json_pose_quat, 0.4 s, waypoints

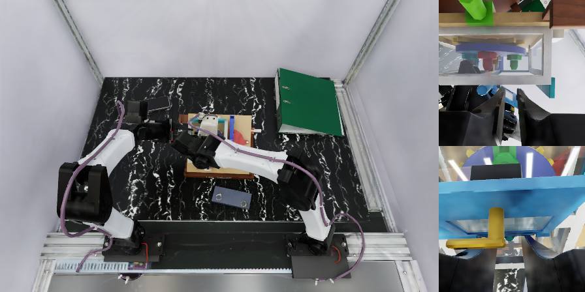R 299 60 127, 73 -5 -68, -7 -100 -1, 29. L 342 126 187, 37 -72 -58, 82 -4 57, 16. Camera -178 10 968, 51 1 -86, 0 -100 -1
{"right": {"position": [0.299, 0.060, 0.127], "rotation": [0.012, 0.916, -0.035, 0.398], "gripper": 0.029}, "left": {"position": [0.342, 0.126, 0.187], "rotation": [0.450, 0.718, 0.526, -0.073], "gripper": 0.016}}

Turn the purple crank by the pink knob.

{"right": {"position": [0.295, 0.061, 0.132], "rotation": [0.011, 0.916, -0.036, 0.399], "gripper": 0.028}, "left": {"position": [0.344, 0.126, 0.181], "rotation": [0.453, 0.714, 0.529, -0.074]}}
